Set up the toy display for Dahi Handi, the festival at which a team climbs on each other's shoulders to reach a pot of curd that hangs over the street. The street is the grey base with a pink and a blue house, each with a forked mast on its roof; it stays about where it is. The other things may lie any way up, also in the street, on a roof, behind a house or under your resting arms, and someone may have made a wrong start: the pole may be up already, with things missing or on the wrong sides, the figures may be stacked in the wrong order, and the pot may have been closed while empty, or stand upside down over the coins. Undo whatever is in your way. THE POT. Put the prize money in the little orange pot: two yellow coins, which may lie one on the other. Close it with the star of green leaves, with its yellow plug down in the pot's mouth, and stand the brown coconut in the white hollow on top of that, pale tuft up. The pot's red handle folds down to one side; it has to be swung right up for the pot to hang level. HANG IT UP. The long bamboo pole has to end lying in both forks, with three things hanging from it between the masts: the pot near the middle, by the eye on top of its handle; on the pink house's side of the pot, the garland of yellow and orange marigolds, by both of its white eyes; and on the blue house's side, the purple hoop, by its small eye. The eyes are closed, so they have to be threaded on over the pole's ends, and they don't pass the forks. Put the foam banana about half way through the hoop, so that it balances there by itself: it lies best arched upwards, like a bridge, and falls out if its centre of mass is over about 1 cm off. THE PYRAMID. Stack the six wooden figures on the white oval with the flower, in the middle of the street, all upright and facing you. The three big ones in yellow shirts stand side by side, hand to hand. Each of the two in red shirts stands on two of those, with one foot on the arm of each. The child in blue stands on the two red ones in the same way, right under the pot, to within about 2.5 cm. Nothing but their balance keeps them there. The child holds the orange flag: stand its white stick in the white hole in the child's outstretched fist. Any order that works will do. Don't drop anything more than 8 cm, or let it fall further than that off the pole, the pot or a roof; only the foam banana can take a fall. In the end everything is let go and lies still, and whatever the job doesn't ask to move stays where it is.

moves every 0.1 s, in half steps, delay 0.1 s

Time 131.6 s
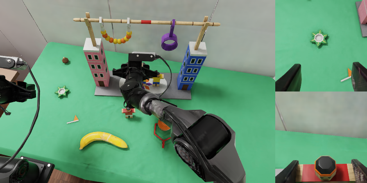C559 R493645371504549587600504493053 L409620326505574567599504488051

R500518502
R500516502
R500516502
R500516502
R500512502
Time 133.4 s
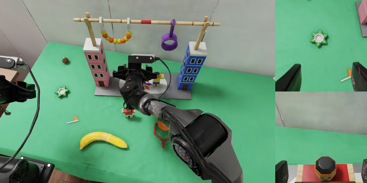C559 R493647371505550587600503493078 L409620326505574567599504488051

R499470441
R497464433
R492470436490494508496
R489480441477488515500
R470494439468480522493
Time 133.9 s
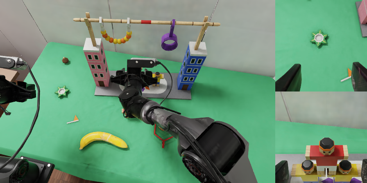C559 R491641360500554584600507496075 L409620326505574567599504488051

R451508435466472524495
R438520432468470523493
R434526433472472523495
R445524445478478519500
R443524445482478518495
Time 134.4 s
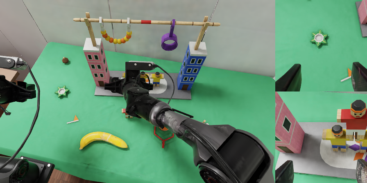C559 R481644348478569569597523508066 L409620326505574567599504488051

R437526440482476520495
R435526439484476520500
R435530437486476520495
R434532435488476519495
R434536433488476519500
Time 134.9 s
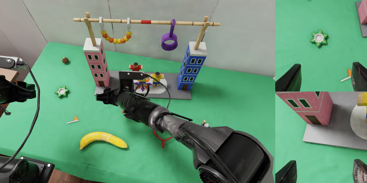C559 R470649338460572557591537518057 L409620326505574567599504488051

R439546430490478519495
R447552428494480518495
R460546441497486513500
R470538449500488510495
R483530463505496505495
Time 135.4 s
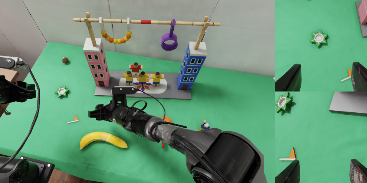C559 R461657326446569547584548526050 L409620326505574567599504488051

R490538457509498502500
R507546457516506496500
R521550458523510491500
R542540468531518485500
R557526479534524480500
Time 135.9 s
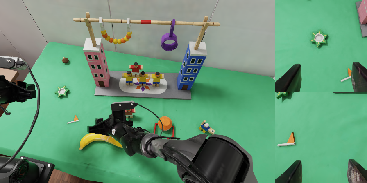C559 R462665317449565556585544527048 L409620326505574567599504488051

R564510492538528477500
R567498499537528475500
R571488505537530473500
R572482509537530473500
R568480511535528474500
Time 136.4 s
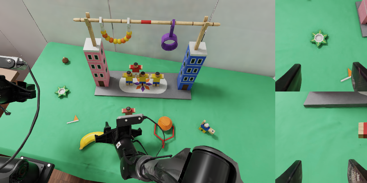C559 R473664317470554579595525519048 L409620326505574567599504488051

R560480511530524477500
R551482507526520480500
R535488502517512484500
R540484503520516481500
R551476507526522478500
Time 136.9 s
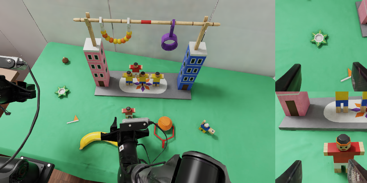C559 R481660319487543589599512509048 L409620326505574567599504488051

R542480505520518481500
R525486503514512489500
R508494500507504494500
R502498498
hold
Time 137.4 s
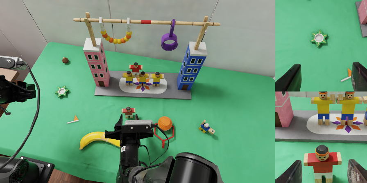C559 R486658320497536593600505502048 L409620326505574567599504488051

R502498498
hold
hold
hold
hold
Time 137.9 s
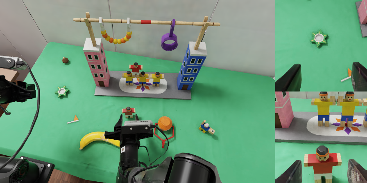C559 R486657320497534594600504502048 L409620326505574567599504488051

hold
R500504516
R499508531
R496506530
R495508532
R492512530
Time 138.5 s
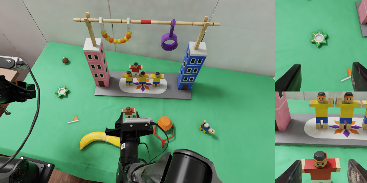C559 R487658324499533594600503500048 L409620326505574567599504488051

R489512525
R491512523
R493510522
R493510522
R493508516
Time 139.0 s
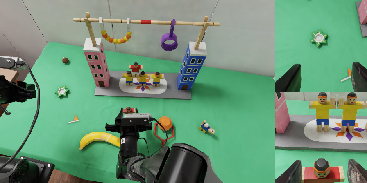C559 R486660328498533594600503501048 L409620326505574567599504488051

R493510516
R493512516
R493512516
R494508510
R493504506
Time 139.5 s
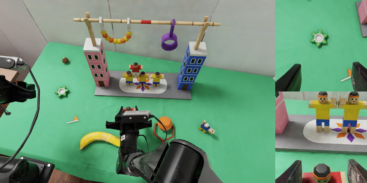C559 R486661331498533594600502501048 L409620326505574567599504488051

R493504504
R495504503
R495504503
R497502503
R497502503498498500460
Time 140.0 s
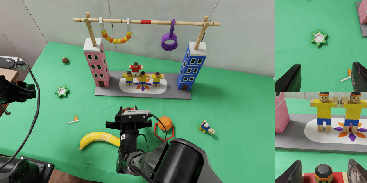C559 R485662331497534594600503502048 L409620326505574567599504488051

R498500500498498500460
R498498500500500500468
R500498500500500500484
R500498500500500500484
R502498500500500500484
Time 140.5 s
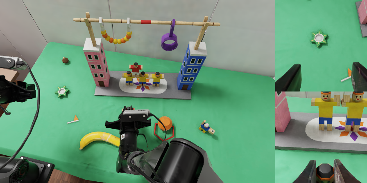C559 R485662331496535594600503503017 L409620326505574567599504488051

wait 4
R502476500
R502454500
R514430517497502495490
R526420535494504491490
R545424562493506489490
R555428580495508489490
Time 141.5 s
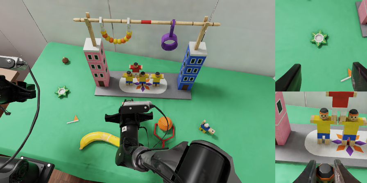C559 R488649336498537593600501502017 L409620326505574567599504488051

R557442579496506491490
R551452571496504493490
R545458562497504495490
R546458557497504497490
R546454557499504496490
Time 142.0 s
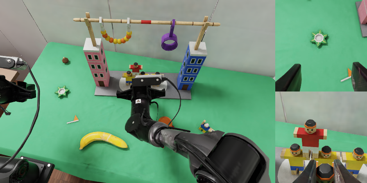C559 R499639352504539592600495498017 L409620326505574567599504488051

R545454553
R544456558502504502490
R537462555503504503490
R528468551503504505490
R514486544504502509490
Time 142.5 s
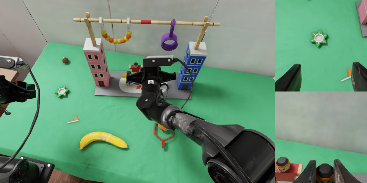C559 R509630363507538592600496494017 L409620326505574567599504488051

R502502538505502511490
R493514534505500511490
R490516529505500511490
R492516520504500507490
R494516512
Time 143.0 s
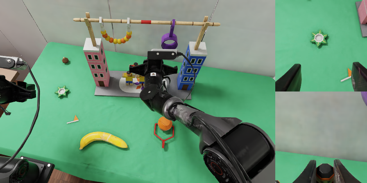C559 R509632369505536593600502494017 L409620326505574567599504488051

R495518507
R497520505
R498520502
R502516502
R504512501
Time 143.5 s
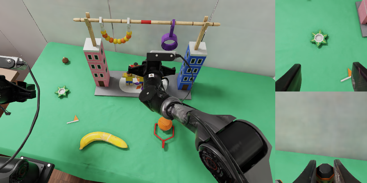C559 R508634370504535593600503495017 L409620326505574567599504488051

R504508501
R504508501
R504508501
R504506501
R504502501
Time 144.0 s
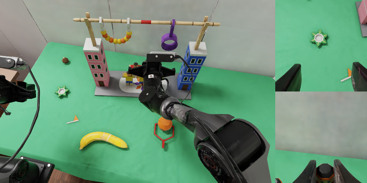C559 R508635370505535593600503494017 L409620326505574567599504488051

R502500500
hold
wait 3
R500510500
R500518500
R498518500
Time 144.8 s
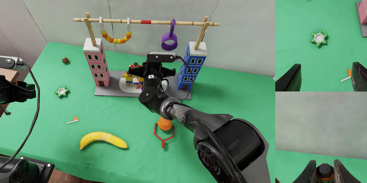C559 R508636370505535594600503493017 L409620326505574567599504488051

R498518500
R500516500
R500514502
R500516502
R500516502
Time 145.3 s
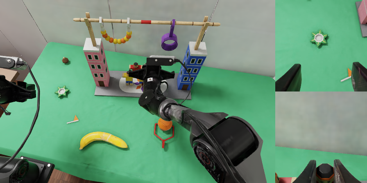C559 R508640370505535593600503494017 L409620326505574567599504488051

R500514500
R500508500
hold
hold
hold
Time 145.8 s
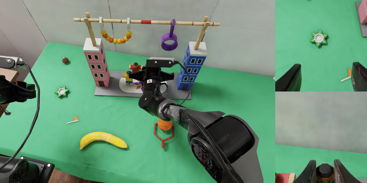C559 R508642370505535593600503493017 L409620326505574567599504488051

R500500500500498500521 L530506506500506498500
R500500500500498500521 L560512511497514497500
R500500500500500502516 L571514515497514497500
R499496486 L575516516499512496500
R497490470 L580516517499512496500
R498484462 L584516516501512496500
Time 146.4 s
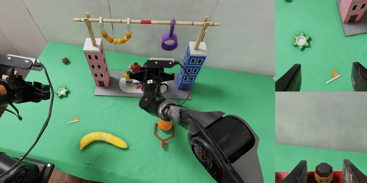C559 R509643368505536593600502493037 L423622327515575565597501477051

R493480469 L562514513502510498500
R502478463497496505500 L566512510502508498500
R512478452494492510500 L574514508502510498500
R516478445490490512500 L585516505502510498500
R509484457492490512500 L565510508503508497500
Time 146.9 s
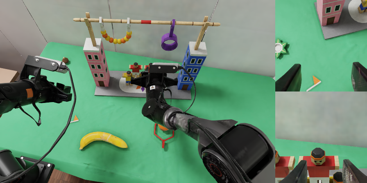C559 R510638360502538593600505496037 L438626328521575563595499469051

R524488460490490510500 L567510505503508497500
R541490456488490511500 L576512501504508499500
R555490451486490511500 L588514499504510499500
R541492462488492509500 L568508501503508497500
R541492462490492508500 L567510499503508497500
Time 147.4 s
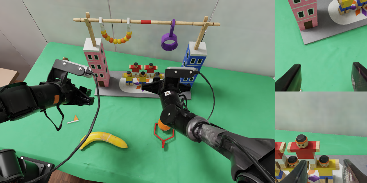C559 R520636351495544590599512499037 L452629328525575562593499464051

R548492458487494507500 L575514496506508499500
R557492450488494509500 L589518494506510499500
R543494462489494507500 L567512497506506499500
R540494460489496507500 L569512495505506497500
R545492455489498505500 L574514492505508497500
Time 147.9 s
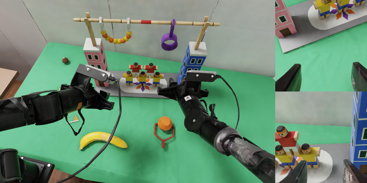C559 R530634344491549587599517501037 L466632327528573562591500459051

R554492447487498505500 L588518489505510497500
R542494458489498505500 L568514491506508499500
R539494454489500505500 L568516491506508499500
R544492449486500503500 L574518490506508499500
R552490441484502502500 L585522487505508497500
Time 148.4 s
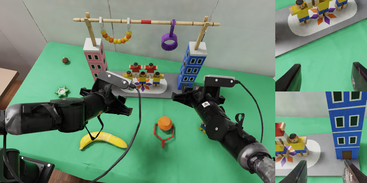C559 R541632335491554583598520498037 L480636326532571562589500455051

R539494454488500501500 L567516489505506497500
R534494449487502499500 L567516487507508496500
R538492442485504499500 L573518486507508496500
R547488434484508500500 L584524483507510496500
R536492449485506499500 L565518487505508497500
